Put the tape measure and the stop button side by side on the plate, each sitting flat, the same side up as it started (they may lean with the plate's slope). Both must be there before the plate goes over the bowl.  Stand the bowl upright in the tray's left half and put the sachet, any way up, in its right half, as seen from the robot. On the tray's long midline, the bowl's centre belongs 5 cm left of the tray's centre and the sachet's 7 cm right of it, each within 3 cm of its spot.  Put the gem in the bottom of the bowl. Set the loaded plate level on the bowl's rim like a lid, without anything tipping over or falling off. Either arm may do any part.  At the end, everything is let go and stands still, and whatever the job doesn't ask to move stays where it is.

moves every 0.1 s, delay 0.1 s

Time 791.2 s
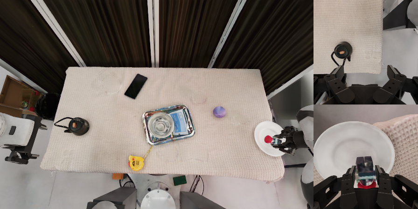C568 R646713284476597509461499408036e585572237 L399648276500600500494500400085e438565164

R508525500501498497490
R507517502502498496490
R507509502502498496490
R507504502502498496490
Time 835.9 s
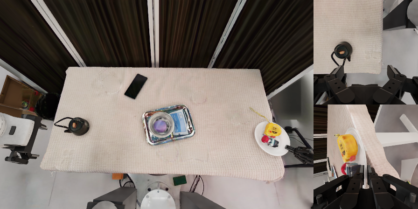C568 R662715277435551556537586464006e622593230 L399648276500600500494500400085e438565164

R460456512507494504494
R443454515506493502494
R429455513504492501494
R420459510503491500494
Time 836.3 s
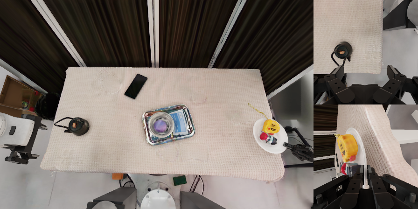C568 R652707282430546555535589470006e618589230 L399648276500600500494500400085e438565164

R417466507502491499494
R417473504502491498494
R417476502502491498494
R418479501502491498494
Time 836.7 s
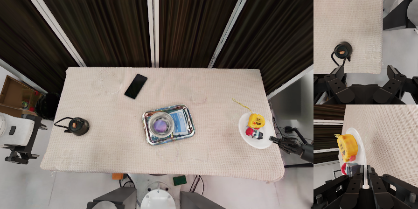C568 R630700287425544549535590473006e607579230 L399648276500600500494500400085e438565164

R419481501502491497494
R420483502502491497494
R420483503502491497494
R421484505503492498494
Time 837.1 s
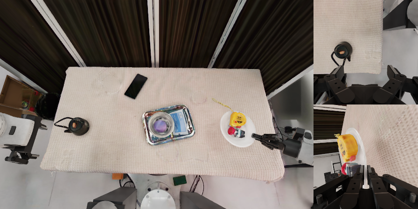C568 R608698290421545541538589476006e598572228 L399648276500600500494500400085e438565164

R422485506503493498494
R423487506503494498494
R423489506503494498494
R424490506502493499494
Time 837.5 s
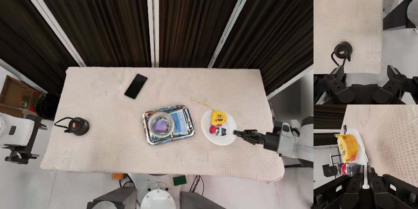C568 R586696294418545535540589480006e589568227 L399648276500600500494500400085e438565164

R424491506502493499494
R425492506502493499494
R426493506502493499494
R427495505502493498494
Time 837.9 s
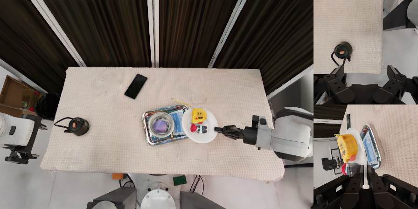C568 R563696298415544528542590484006e582566228 L399648276500600500494500400085e438565164

R428496505502493498494
R428498505501494498494
R429499505501494499494
R436502505501494499494
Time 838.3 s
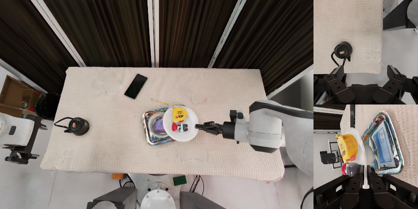C568 R542696302413545522543589488006e575565230 L399648276500600500494500400085e438565164

R443505504501494499494
R458508504500496499494
R470509505
R484508505
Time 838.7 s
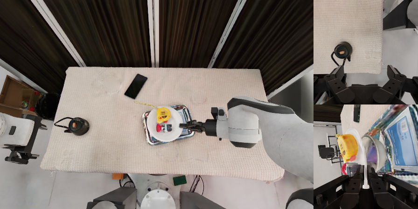C568 R526697302413546517545589491006e571566232 L399648276500600500494500400085e438565164

R493505504
R498503503
R499501503
R498501503
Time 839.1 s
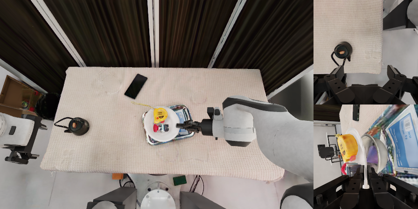C568 R525698303413546517545589490006e570567233 L399648276500600500494500400085e438565164

R498500503
R498500502
R498501502
R498501502
R498501502
R498501502
R498500502
R498500501
R498501501
R498501500
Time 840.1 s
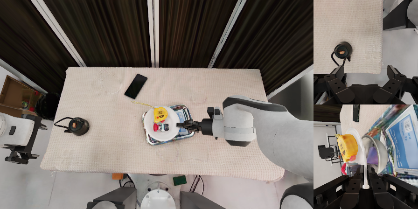C568 R525699303413546517544589490006e570567233 L399648276500600500494500400085e438565164

R498501500
R498501500
hold
hold
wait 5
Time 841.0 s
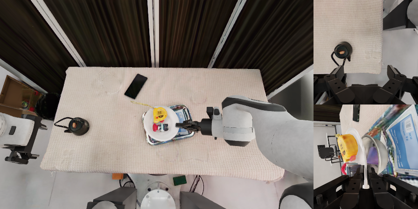C568 R524699303413546517545589491006e570567233 L399648276500600500494500400085e438565164

hold
R501506502
R502512503
R502517503
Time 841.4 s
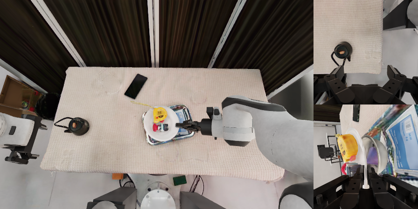C568 R524699303413546518545589491006e570568235 L399648276500600500494500400085e438565164

R501520503
R501519502
R501518502
R501512502
